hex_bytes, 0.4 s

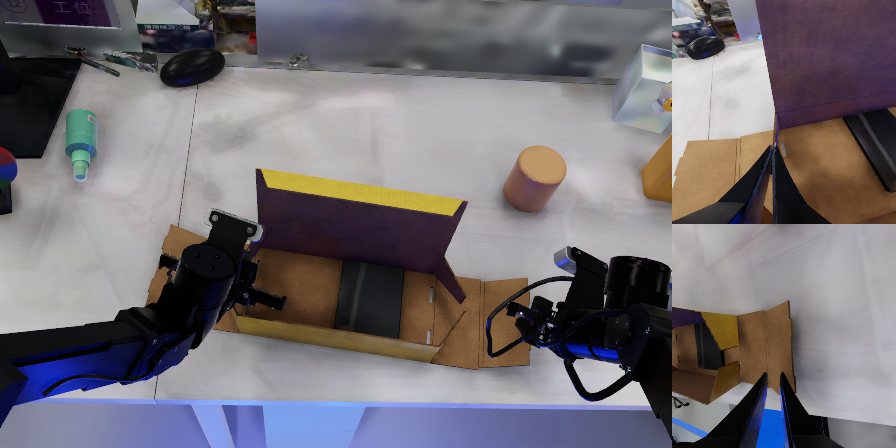R 315 788 318, -29 86 42, 90 40 -19, 14. L -70 792 411, 28 55 79, 94 1 -35, 2. Camera 857, 6 86 51, 100 -7 0

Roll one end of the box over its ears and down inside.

85296B7E396D8FD886F7C800800800800800800FFF
